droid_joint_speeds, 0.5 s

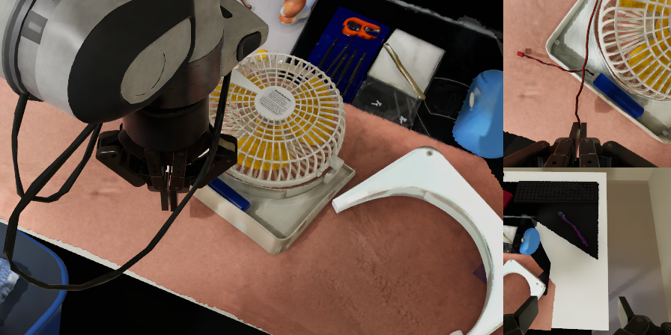R joints -7 -64 -6 -162 -1 126 -9, 348 -368 401, 47 -2 -88, -3 -100 0, 88. L joints -4 6 -17 -156 -7 156 -33, 348 169 53, -10 -4 -99, 32 -95 1, 5. Camera -3 0 737, 51 13 -85, 33 -94 5

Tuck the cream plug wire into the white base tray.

[0.00, 0.00, 0.00, 0.00, 0.00, 0.00, 0.00, 0.00, 0.00, 0.09, -0.03, 0.13, -0.55, 0.01, -0.58, 1.00]
